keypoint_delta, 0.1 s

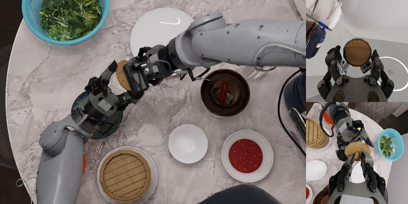R -51 919 282, -73 67 -10, -37 -27 89, 21. L -63 928 280, 70 -24 67, -63 -64 43, 86. Camera 1153, 0 98 22, 100 0 0

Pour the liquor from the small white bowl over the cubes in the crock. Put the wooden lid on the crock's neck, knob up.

R500500500494496513506504487 L500500500510511493489490507
